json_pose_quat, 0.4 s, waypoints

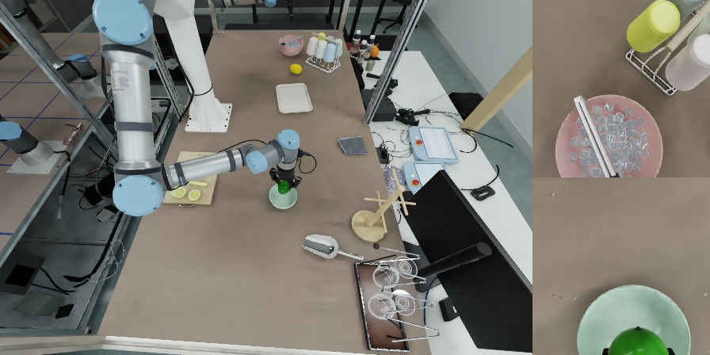R 480 -588 123, 0 0 -100, 94 -35 0, 49. L 511 773 279, 18 1 -98, 3 -100 0, 88. Camera 448 -1142 1009, -5 56 -83, 100 5 -3
{"right": {"position": [0.480, -0.588, 0.123], "rotation": [0.002, 0.822, 0.569, 0.000], "gripper": 0.049}, "left": {"position": [0.511, 0.773, 0.279], "rotation": [0.003, -0.996, -0.016, -0.090], "gripper": 0.088}}

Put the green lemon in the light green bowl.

{"right": {"position": [0.481, -0.592, 0.118], "rotation": [0.002, 0.822, 0.569, 0.001], "gripper": 0.009}}
